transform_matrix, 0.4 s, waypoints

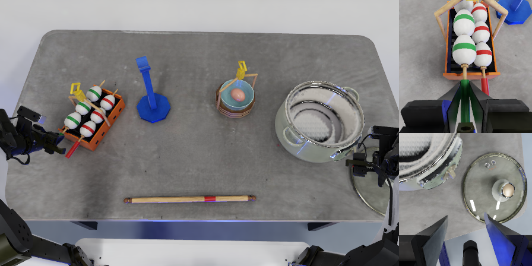R 243 -477 148, 19 -22 -95, -21 -96 18, 57. L 356 409 97, 54 -24 -80, -42 -91 -2, 12. Camera -6 -1 852, 45 -1 -89, 1 -100 2
right matrix: 0.959 -0.207 0.194 0.243 -0.162 -0.961 -0.224 -0.477 0.233 0.184 -0.955 0.148; gripper: 0.057
left matrix: 0.725 -0.421 0.545 0.356 -0.348 -0.907 -0.239 0.409 0.595 -0.017 -0.804 0.097; gripper: 0.012

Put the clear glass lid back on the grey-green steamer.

right matrix: 0.841 -0.502 0.203 0.246 -0.456 -0.858 -0.236 -0.536 0.293 0.106 -0.950 0.134; gripper: 0.058
left matrix: 0.727 -0.420 0.543 0.361 -0.331 -0.908 -0.258 0.411 0.601 0.008 -0.799 0.089; gripper: 0.000
